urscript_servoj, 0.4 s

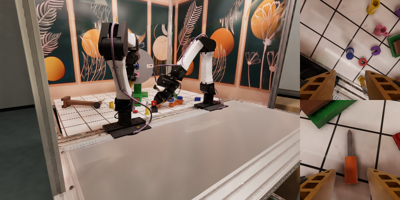R joints 81 97 45 -18 35 59, 153 -6 28, 62 16 -77, 25 -97 0, 47. L joints -41 62 55 -79 -14 -75, 147 229 151, 21 14 -97, 55 -84 0, 42. Camera -667 608 328, 80 -54 -26, -55 -83 0
servoj([1.4202, 1.6912, 0.7856, -0.3221, 0.6149, 1.0310]) # right
rq_move(126) # right
servoj([-0.7222, 1.0777, 0.9633, -1.3863, -0.2449, -1.3011]) # left
rq_move(139) # left

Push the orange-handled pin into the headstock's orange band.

servoj([1.4206, 1.7079, 0.7744, -0.2967, 0.5986, 1.0202]) # right
rq_move(127) # right
